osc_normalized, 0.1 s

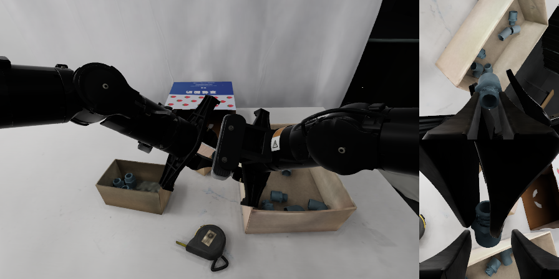R 264 -67 187, 55 46 -70, 83 -20 52, 43. L 250 -37 211, 27 -66 -70, 57 -47 67, 18. Camera -33 -29 482, 77 1 -63, 1 -100 -1

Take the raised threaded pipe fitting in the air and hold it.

[-0.035, -0.029, 0.029, 0.001, 0.008, 0.003, 0.12, -0.013, 0.039, 0.034, 0.000, 0.000, 0.000, 1.00]
